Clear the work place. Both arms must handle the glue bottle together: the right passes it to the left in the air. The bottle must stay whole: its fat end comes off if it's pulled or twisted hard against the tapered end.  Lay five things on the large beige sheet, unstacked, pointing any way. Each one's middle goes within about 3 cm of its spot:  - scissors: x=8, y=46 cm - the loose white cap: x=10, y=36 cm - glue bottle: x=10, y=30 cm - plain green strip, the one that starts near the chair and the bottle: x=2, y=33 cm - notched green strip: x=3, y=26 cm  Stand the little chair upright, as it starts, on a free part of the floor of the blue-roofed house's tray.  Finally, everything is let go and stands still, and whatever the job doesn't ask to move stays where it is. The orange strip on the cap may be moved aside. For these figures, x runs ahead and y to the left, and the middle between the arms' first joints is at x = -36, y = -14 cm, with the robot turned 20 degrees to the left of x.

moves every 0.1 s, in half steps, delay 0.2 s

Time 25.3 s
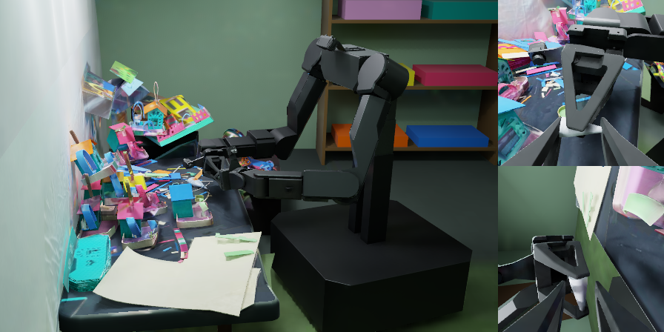C521 R474680697535525410486597521031e526672780 L474680701445525579582500557039e570663634

hold
R492496516501500503500
R484492534
R456500565512498515505e456466565 L508498484499498497490
R426506588523498530505e431446586 L516494467499496497490
R401526599540496544500 L516496425503478491490
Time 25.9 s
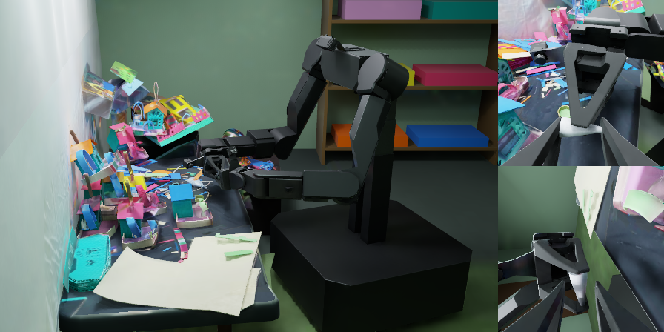C521 R473680699536525410484597521032e524671782 L474681701445526579582500557039e571663634

R401536582544494550500 L513510386503460480490
R410544568545492548500e427422544 L514528376501450473490
R409542572544494550500e431418546 L507524384504444472490
R398548596552494552500 L503512395505442474490
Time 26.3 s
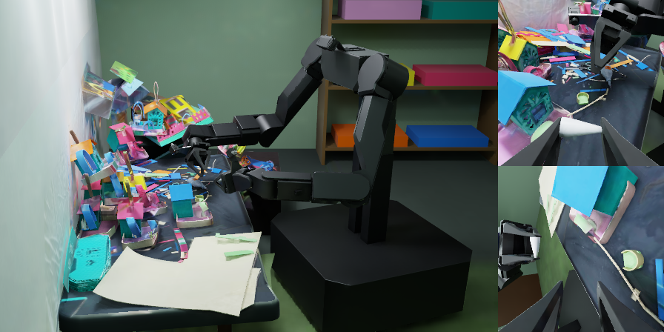C521 R456684715526556422452578541035e511659795 L473680685433531567568492573039e578663631

R400542592547496548500 L502510399505444474490
R415536574540496542500 L502510405507444475490
R425532567535496538500 L499510408507444475490
R446524555525498526500 L499510419507446475490
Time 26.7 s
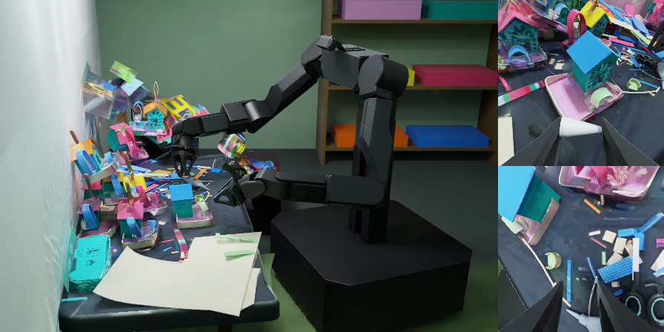C521 R436692729501584446426537556035e500646800 L472684660418547533527480594039e587667632

R465516545516500514500 L496512416507444475490e479520541
R481510529510502508500 L493510411505442474490e461512537
R491504520 L487510411507442475490
R494500517 L482506400504444476490
